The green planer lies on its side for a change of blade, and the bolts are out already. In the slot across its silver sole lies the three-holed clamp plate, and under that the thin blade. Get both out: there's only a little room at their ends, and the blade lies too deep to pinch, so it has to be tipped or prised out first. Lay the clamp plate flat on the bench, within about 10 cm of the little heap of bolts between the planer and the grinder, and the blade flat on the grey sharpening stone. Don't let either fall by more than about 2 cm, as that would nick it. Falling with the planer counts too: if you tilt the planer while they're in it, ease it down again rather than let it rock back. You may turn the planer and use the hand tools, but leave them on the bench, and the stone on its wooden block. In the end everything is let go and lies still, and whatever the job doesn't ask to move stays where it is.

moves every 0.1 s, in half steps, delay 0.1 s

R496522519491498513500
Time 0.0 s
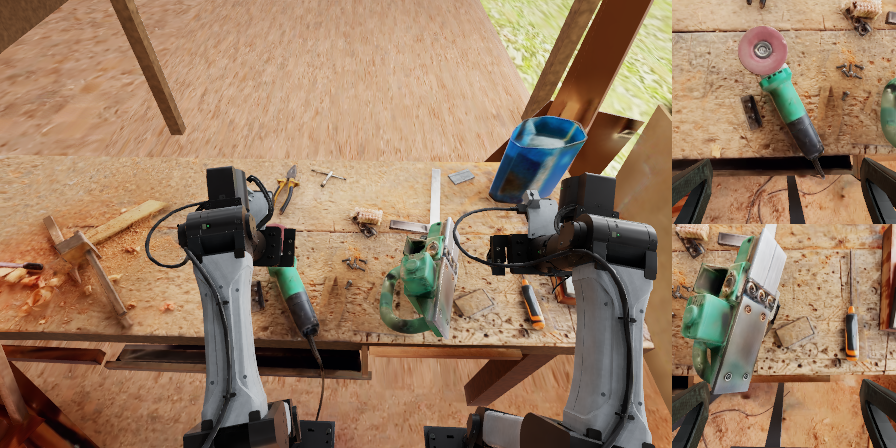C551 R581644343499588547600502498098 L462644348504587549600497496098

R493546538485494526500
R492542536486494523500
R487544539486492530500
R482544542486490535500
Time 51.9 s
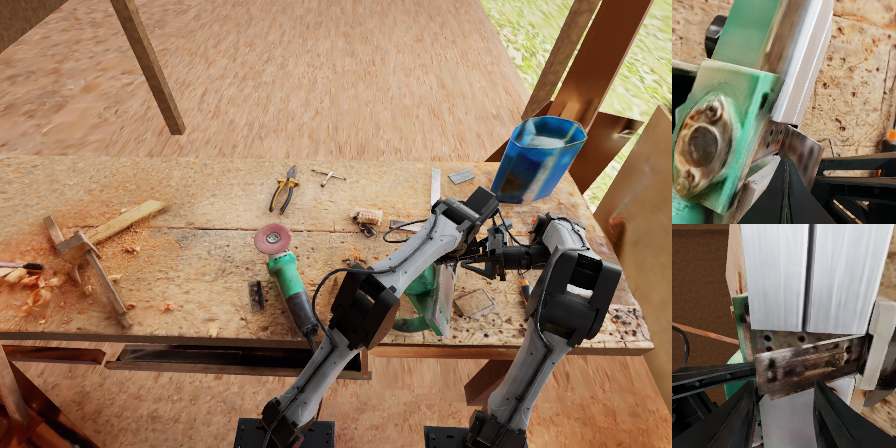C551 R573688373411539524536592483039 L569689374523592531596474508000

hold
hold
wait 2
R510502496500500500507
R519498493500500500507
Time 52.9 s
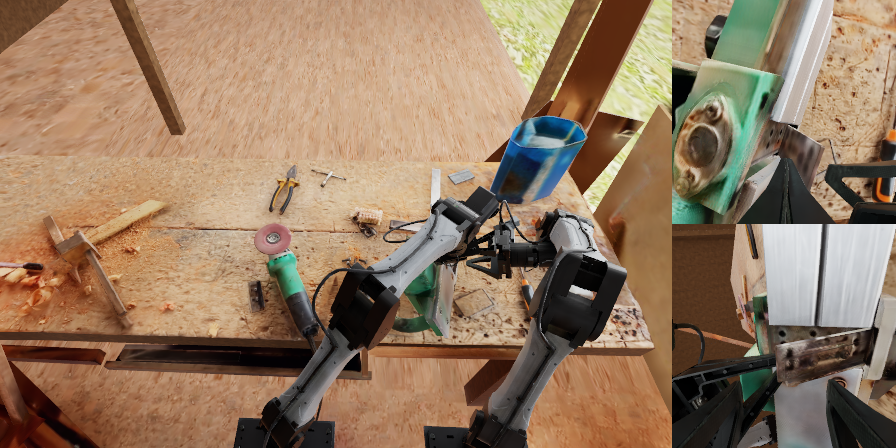C551 R576684373411538526533592479055 L569689374523592531596474508000

R512528493419530522500
R507526493391542530500
R507526493374550536500
R506526491362556539500
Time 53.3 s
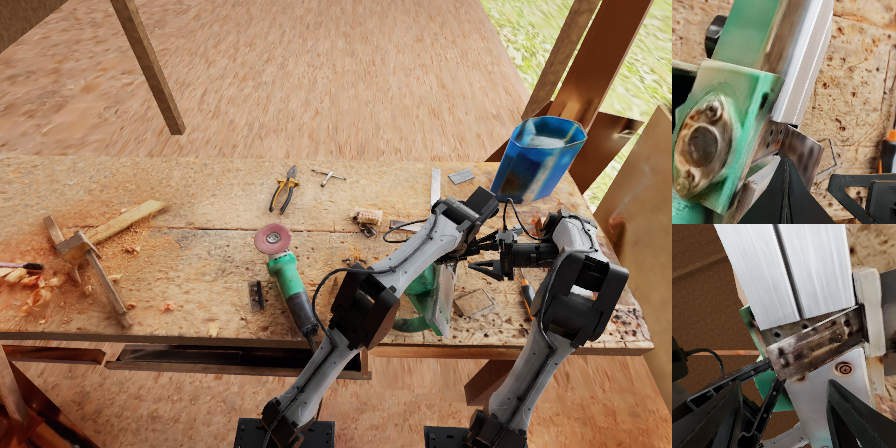C551 R577685373411537527512575434056 L569689374523592531596474508000

R507526493357558542500
R506526491360556540500
R506526491366554539500
R502528496397540520500
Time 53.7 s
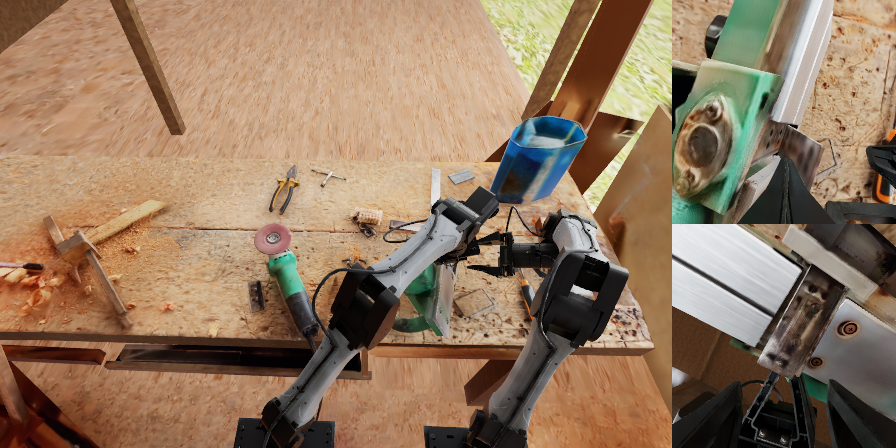C551 R577685373411538527480523405056 L569689374523592531596474508000

R499530498425528504500
R496528498451516493500
R489522493462510488500
R483514492467506485500
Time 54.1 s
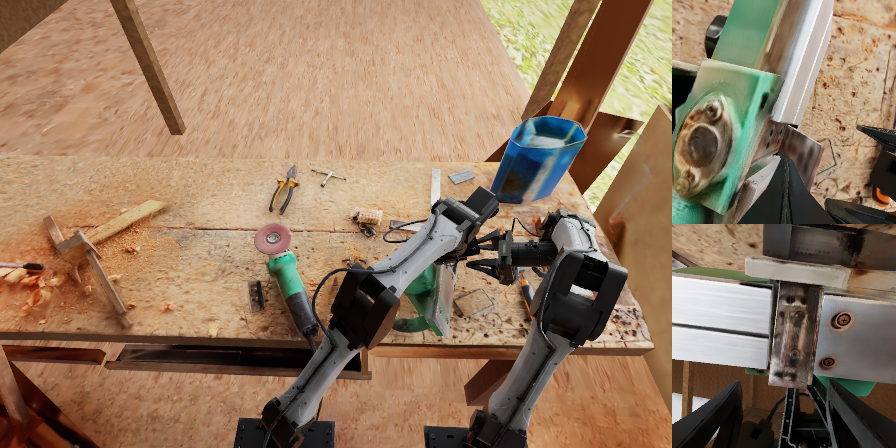C551 R578688375415544528471504404056 L569689374523592531596474508000

R486512485474502488500
R491516482477502493500
R497518483485500495500
R498516485488500496500
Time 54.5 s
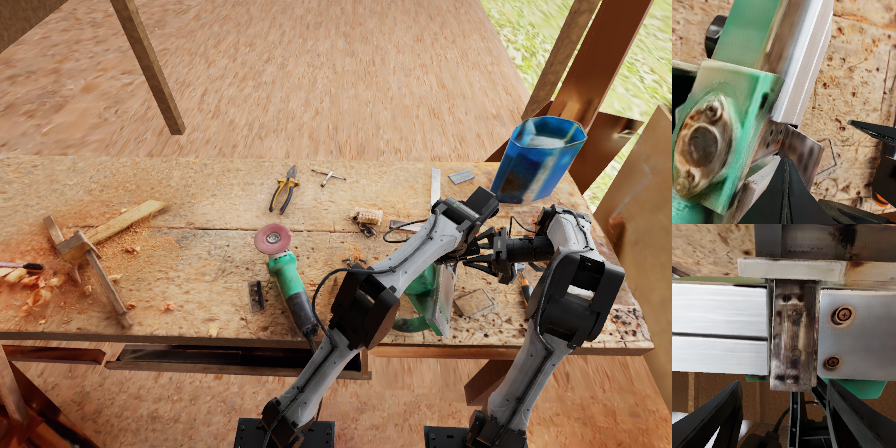C551 R576687375416548526469498405056 L569689374523592531596474508000

R498516485491498496500
R498514485491498496500
R496512486493498497500
R495510489
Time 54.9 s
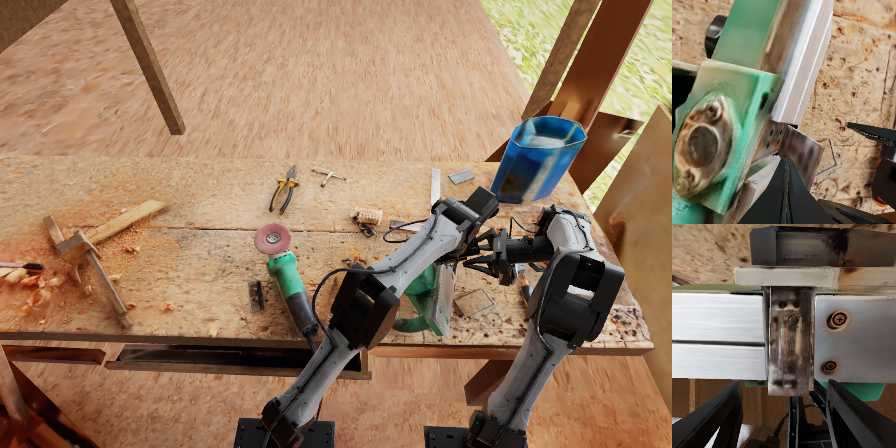C551 R576689374417550525469496405056 L569689374523592531596474508000

R496504493
hold
hold
hold
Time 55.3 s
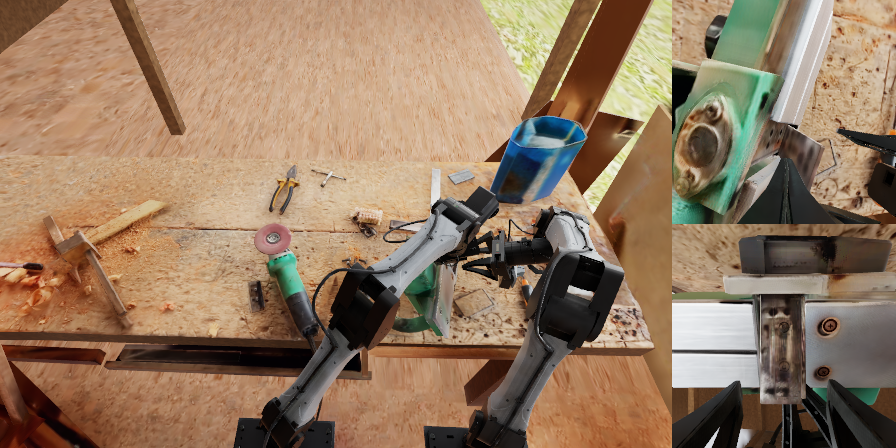C551 R576689373417551523470495405056 L569689374523592531596474508000

hold
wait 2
R492504503
R484508505
R486506504
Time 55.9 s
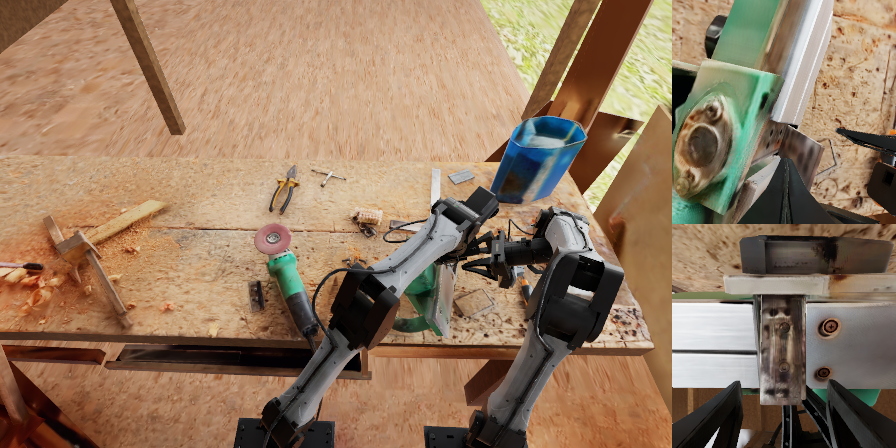C551 R575690374418551524470496405056 L569689374523592531596474508000

R485504502498502504495
R488504503499502503495
R486504504
R484502505
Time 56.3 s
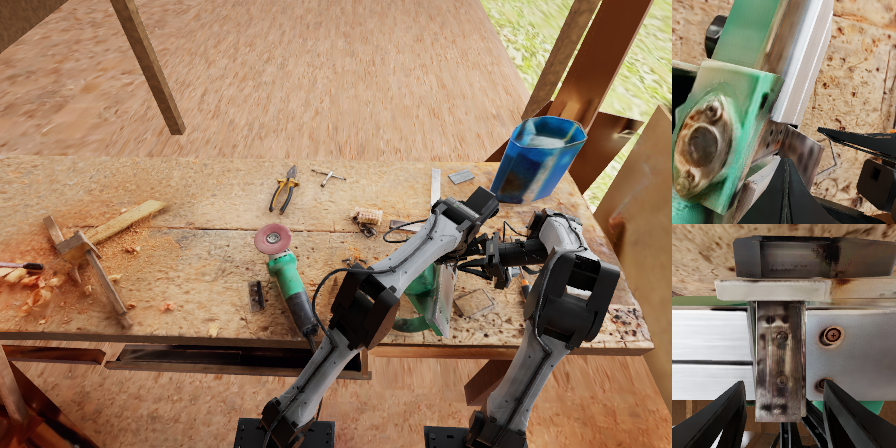C551 R572692374418552523470495405051 L569689374523592531596474508000

R483502506
R483502506
R486498504499504506500
R492496503499504506500
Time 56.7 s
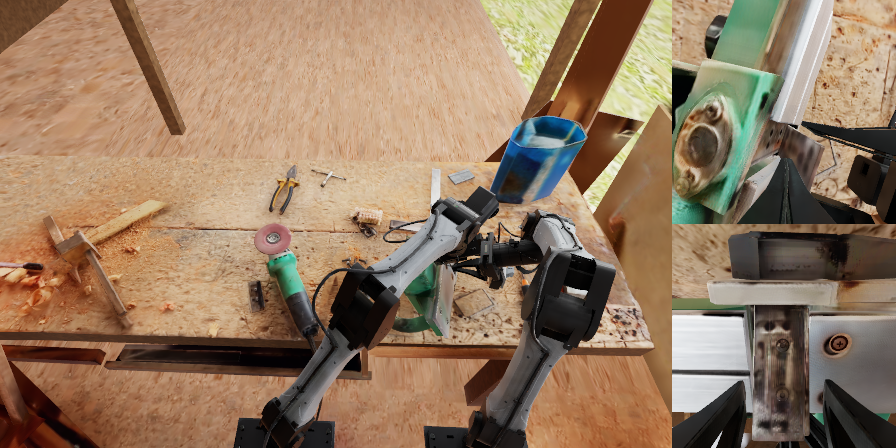C551 R570693374418552523470495405051 L569689374523592531596474508000

R497494502499504506500
R499492503
R499492503
R498494504
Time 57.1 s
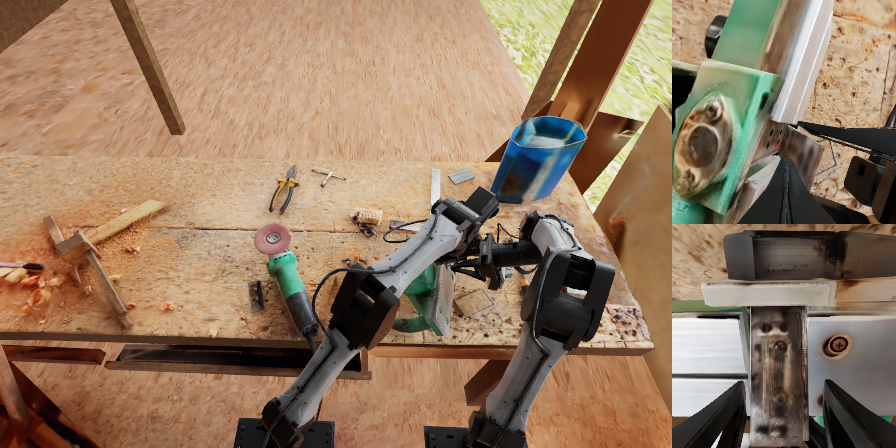C551 R570693374418552523469494405051 L569689374523592531596474508000

R500494504
R499496503
hold
hold
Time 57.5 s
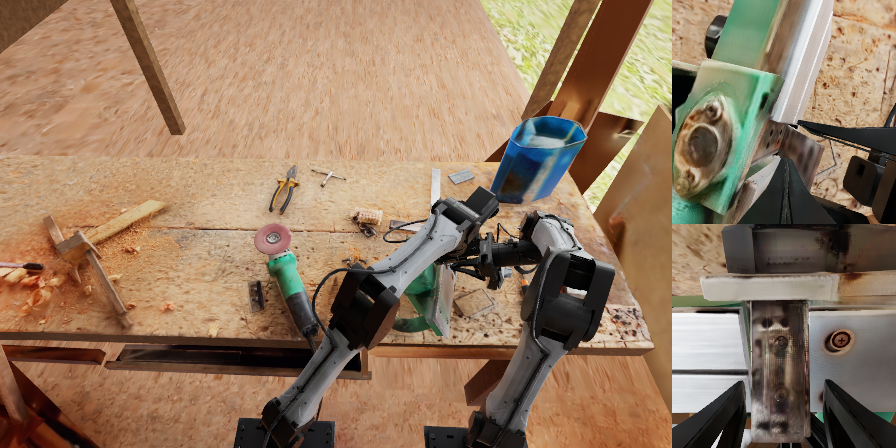C551 R570692375417550524469494405051 L569689374523592531596474508000

hold
hold
R503500501502500499495
R503500501502500499495
R502500499500500500493
